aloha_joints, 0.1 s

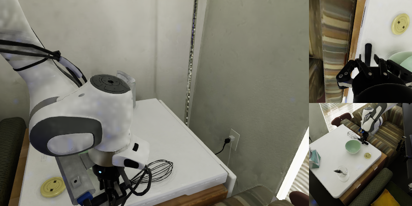R joints -4 44 -1 -114 28 158 -11, 582 -53 22, 4 15 -99, 36 92 16, 54. Camera 328 -347 492, 75 48 -45, 55 -83 4
[-0.071, 0.771, -0.021, -1.993, 0.495, 2.766, -0.183, 0.61]

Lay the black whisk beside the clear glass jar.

[-0.069, 0.791, -0.022, -1.974, 0.494, 2.774, -0.183, 0.62]
